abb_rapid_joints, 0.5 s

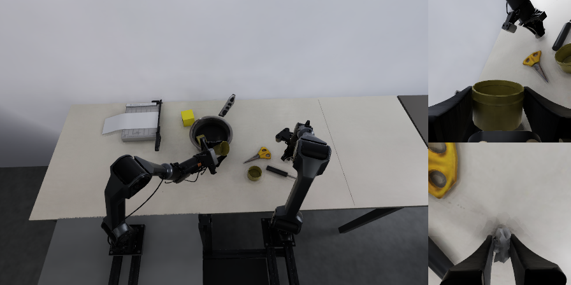R joints -17 117 -68 2 46 -59, 339 -427 24, -1 1 -100, 60 -80 -2, 21. L joints -45 113 -45 11 -50 42, 319 -87 153, 55 -80 -24, -66 -25 -71, 60. Camera -191 -31 1031, 53 -3 -85, -5 -100 0
T_ROB_R: MoveAbsJ [-17.5,117.2,-68.0,2.2,45.8,-58.9], vmax, fine, tool0;
T_ROB_R: g_MoveTo 20.6;
T_ROB_L: MoveAbsJ [-44.9,112.6,-45.4,11.0,-50.3,42.0], vmax, fine, tool0;
T_ROB_L: g_MoveTo 60.5;

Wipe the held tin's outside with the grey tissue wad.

T_ROB_R: MoveAbsJ [-16.8,117.6,-67.5,1.7,46.0,-59.0], vmax, fine, tool0;
T_ROB_R: g_MoveTo 41.6;
T_ROB_L: g_MoveTo 21.2;
